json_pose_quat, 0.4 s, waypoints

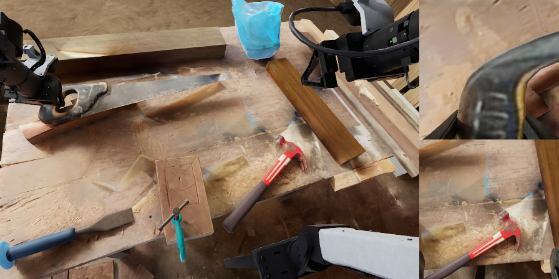R 274 -322 320, 46 0 -89, 1 -100 0, 98. L 532 254 52, 26 -7 -96, -26 -97 0, 45. Camera 53 1 567, 46 -24 -85, -26 -96 13
{"right": {"position": [0.274, -0.322, 0.320], "rotation": [0.001, 0.972, 0.003, 0.235], "gripper": 0.098}, "left": {"position": [0.532, 0.254, 0.052], "rotation": [0.017, 0.982, -0.129, 0.135], "gripper": 0.045}}

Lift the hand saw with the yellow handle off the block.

{"left": {"position": [0.531, 0.254, 0.060], "gripper": 0.000}}
